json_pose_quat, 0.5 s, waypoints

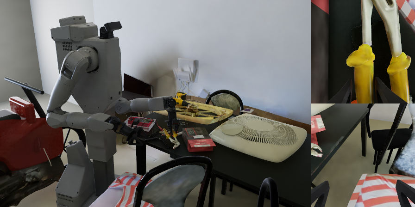R 438 -248 138, 92 -1 -39, -2 -100 -2, 89. L 546 40 71, 19 -24 -95, -88 -48 -5, 29. Camera 978 -1608 907, -31 89 -34, 95 33 0
{"right": {"position": [0.438, -0.248, 0.138], "rotation": [0.004, -0.832, 0.014, -0.554], "gripper": 0.089}, "left": {"position": [0.546, 0.040, 0.071], "rotation": [0.054, 0.848, -0.508, 0.143], "gripper": 0.029}}

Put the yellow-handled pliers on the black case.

{"right": {"position": [0.440, -0.247, 0.139], "gripper": 0.090}, "left": {"position": [0.543, 0.029, 0.055], "rotation": [0.126, 0.849, -0.497, 0.130], "gripper": 0.009}}
